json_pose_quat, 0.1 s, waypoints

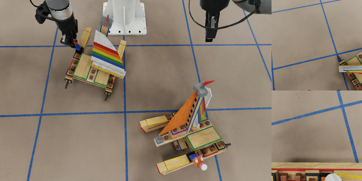R 306 -238 153, 0 -4 -100, -97 25 0, 28. L 459 276 379, 7 29 -96, 97 -25 0, 46. Camera 851 -9 816, -41 6 -91, 5 100 5
{"right": {"position": [0.306, -0.238, 0.153], "rotation": [0.013, 0.613, -0.790, 0.013], "gripper": 0.028}, "left": {"position": [0.459, 0.276, 0.379], "rotation": [0.093, -0.782, -0.605, -0.117], "gripper": 0.046}}

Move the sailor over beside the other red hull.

{"right": {"position": [0.306, -0.239, 0.149], "rotation": [0.015, 0.611, -0.792, 0.013], "gripper": 0.000}, "left": {"position": [0.459, 0.275, 0.379], "rotation": [0.095, -0.784, -0.603, -0.117]}}
